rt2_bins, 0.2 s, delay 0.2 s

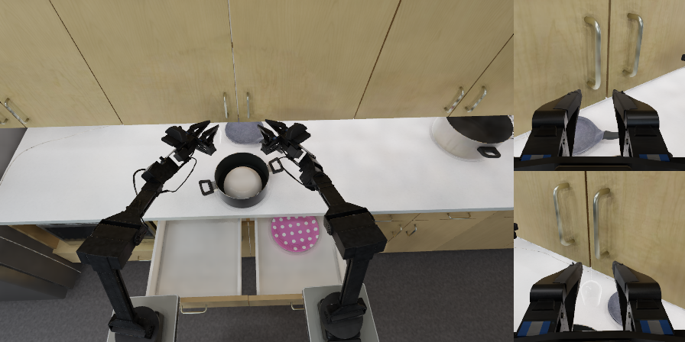R 594 -111 417, 82 57 -1, 57 -82 1, 32. L 601 68 420, 80 -60 -1, -60 -80 0, 32. Camera -86 -48 1179, 54 -3 -84, -7 -100 -1

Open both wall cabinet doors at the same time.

0 137 134 129 128 128 128 151 135 122 129 128 128 128 150
